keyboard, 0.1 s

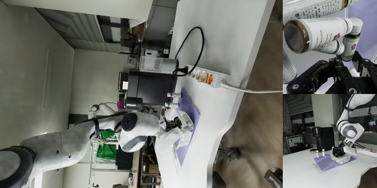R -728 282 311, -61 77 21, -77 -51 -38, 26. Camera 310, -81 10 57, 13 99 0

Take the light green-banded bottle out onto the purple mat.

> x26
